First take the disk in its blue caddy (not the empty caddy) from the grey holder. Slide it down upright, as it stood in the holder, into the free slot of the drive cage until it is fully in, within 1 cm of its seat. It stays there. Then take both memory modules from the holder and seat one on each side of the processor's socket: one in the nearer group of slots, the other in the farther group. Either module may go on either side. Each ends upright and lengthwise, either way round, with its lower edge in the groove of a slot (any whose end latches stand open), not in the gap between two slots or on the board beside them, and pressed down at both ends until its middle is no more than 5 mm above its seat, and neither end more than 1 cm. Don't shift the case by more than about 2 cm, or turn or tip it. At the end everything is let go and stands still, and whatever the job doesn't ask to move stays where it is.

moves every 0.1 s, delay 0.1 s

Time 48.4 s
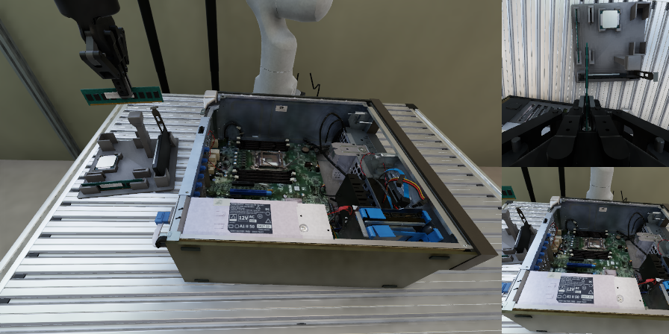C546 R448555338504600500487501599004e516448426

R533498501500503503496
R535497501500504503496
R540498500500504503496
R531498499500503503496
R533498499499503503496
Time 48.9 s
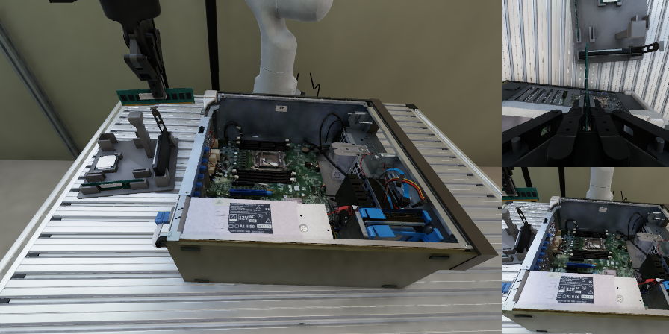C546 R465554339504600501489499599004e522447432

R535498499499504503496
R540499498499504502496
R532498497499504502496
R535498496498504502496
R537498496498504501496
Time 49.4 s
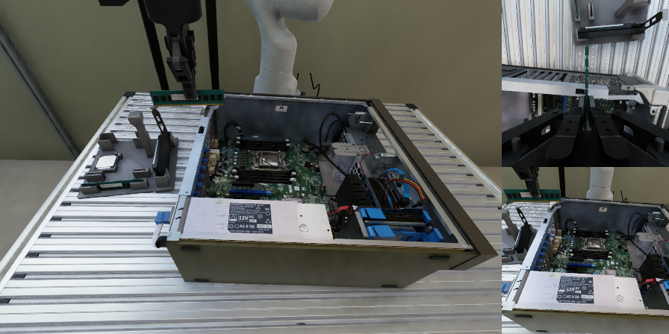C546 R478555340503600502492498600004e527447438

R543498496498505501496
R534498496498504501496
R536499496498504501496
R538500496498504501496
R543501495498504501496
